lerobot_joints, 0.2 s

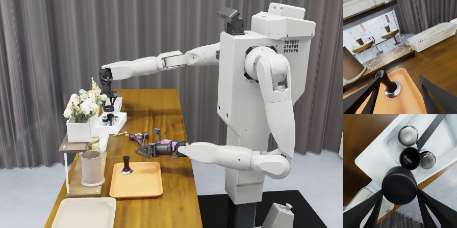R joints -64 -54 66 45 18 43 79, 676 -606 114, -2 4 -100, 85 53 1, 64. L joints -7 17 -24 -107 -8 12 1, 566 44 94, 91 -39 -13, -41 -84 -35, 73. Torso joints -65. Base. Camera 780 1734 902, -20 -92 -34, -98 21 0
{"right_j1.pos": -63.6, "right_j2.pos": -54.0, "right_j3.pos": 66.4, "right_j4.pos": 45.2, "right_j5.pos": 17.7, "right_j6.pos": 42.9, "right_j7.pos": 78.6, "right_grip.pos": 71, "left_j1.pos": -6.7, "left_j2.pos": 16.8, "left_j3.pos": -23.7, "left_j4.pos": -107.2, "left_j5.pos": -8.1, "left_j6.pos": 12.0, "left_j7.pos": 0.6, "left_grip.pos": 81, "t1.pos": -65.0, "forward.pos": 0.0, "left.pos": 0.0, "turn_left.pos": 0.0}

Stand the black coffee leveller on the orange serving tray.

{"right_j1.pos": -62.5, "right_j2.pos": -56.7, "right_j3.pos": 64.5, "right_j4.pos": 52.9, "right_j5.pos": 12.0, "right_j6.pos": 33.8, "right_j7.pos": 80.8, "right_grip.pos": 57, "left_j1.pos": -6.1, "left_j2.pos": 17.9, "left_j3.pos": -29.1, "left_j4.pos": -108.4, "left_j5.pos": -18.7, "left_j6.pos": 12.6, "left_j7.pos": -3.9, "left_grip.pos": 90, "t1.pos": -65.0, "forward.pos": 0.0, "left.pos": 0.0, "turn_left.pos": 0.0}
